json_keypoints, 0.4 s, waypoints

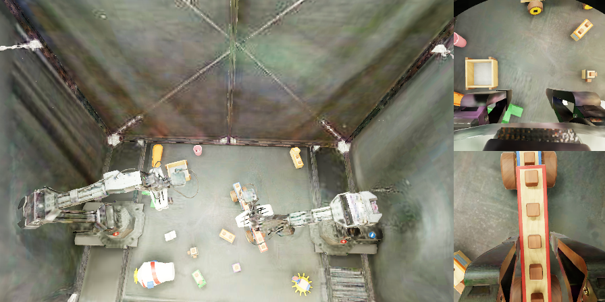R 62 -92 87, 45 16 -88, 38 -93 2, 31. L 84 227 228, 10 -29 -95, -96 -29 -2, 51. Camera -219 11 1244, 44 0 -90, 3 -100 2
{"right": {"points": [7.9, -110.8, 192.3, 52.2, -68.1, 86.2, 71.4, -115.3, 87.4]}, "left": {"points": [71.8, 261.5, 342.6, 50.2, 216.7, 227.8, 118.0, 236.9, 229.0]}}

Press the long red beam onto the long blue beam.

{"right": {"points": [8.5, -109.6, 187.2, 58.8, -81.3, 81.6, 66.3, -99.9, 82.0]}, "left": {"points": [72.0, 261.5, 342.8, 49.7, 216.5, 227.9, 118.8, 237.1, 229.1]}}
